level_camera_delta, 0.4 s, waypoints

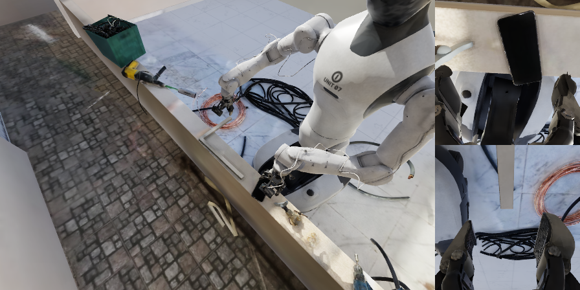R 65 982 902, 1 100 0, -68 1 74, 69. L 271 947 353, -14 98 -16, -71 2 70, 101. Camera 1092, 0 84 54, 100 0 0

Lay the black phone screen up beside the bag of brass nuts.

R500500500500500500501 L481520524501477501501
